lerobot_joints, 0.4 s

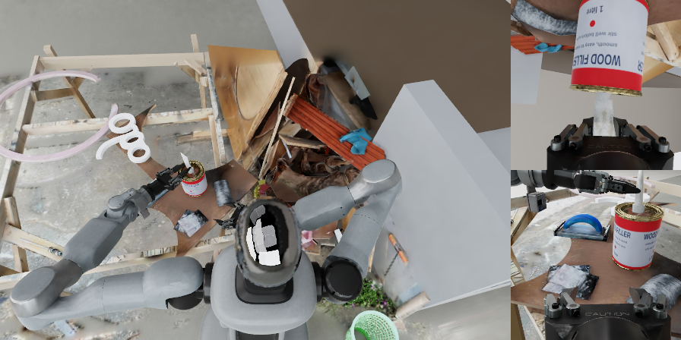R joints -142 -58 88 134 92 1 38, 328 148 81, 41 75 -52, 87 -49 0, 76. L joints -8 9 62 -112 95 14 -29, 480 282 174, 74 -65 -15, 65 76 -10, 30. Camera -187 41 1190, 54 -3 -84, -1 -100 2
{"right_j1.pos": -142.2, "right_j2.pos": -57.9, "right_j3.pos": 87.6, "right_j4.pos": 134.4, "right_j5.pos": 92.3, "right_j6.pos": 1.1, "right_j7.pos": 38.3, "right_grip.pos": 75, "left_j1.pos": -8.2, "left_j2.pos": 8.7, "left_j3.pos": 61.5, "left_j4.pos": -111.8, "left_j5.pos": 94.7, "left_j6.pos": 14.0, "left_j7.pos": -28.6, "left_grip.pos": 29}

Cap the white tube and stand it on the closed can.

{"right_j1.pos": -142.2, "right_j2.pos": -57.9, "right_j3.pos": 87.6, "right_j4.pos": 134.4, "right_j5.pos": 92.3, "right_j6.pos": 1.1, "right_j7.pos": 38.3, "right_grip.pos": 75, "left_j1.pos": -8.2, "left_j2.pos": 8.4, "left_j3.pos": 61.6, "left_j4.pos": -111.6, "left_j5.pos": 94.7, "left_j6.pos": 14.3, "left_j7.pos": -28.5, "left_grip.pos": 43}
